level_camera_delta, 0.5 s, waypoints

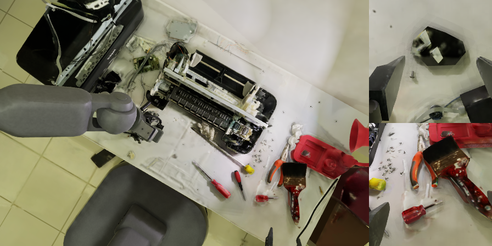R 314 763 -304, 29 60 74, 93 0 -37, 88. L -112 883 21, 18 98 -11, -55 1 -84, 64. Camera 928, 1 100 5, 100 -1 0

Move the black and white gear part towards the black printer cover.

L501506503501501501501
